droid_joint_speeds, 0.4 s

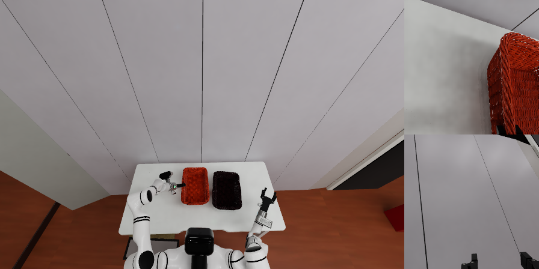R joints 21 120 -54 2 5 -93 19, 401 -484 230, 79 -44 42, -38 -90 -22, 62. L joints -80 -80 32 -58 129 23 -129, 512 129 90, 42 -42 -80, 3 -88 48, 13. Camera -58 -9 1330, 67 -1 -74, 0 -100 1

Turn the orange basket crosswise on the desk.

[0.32, -0.21, 0.06, 0.83, 0.05, -0.38, 0.07, 0.00, 0.06, 0.13, -0.24, -0.29, -0.13, -0.35, 0.21, 0.99]
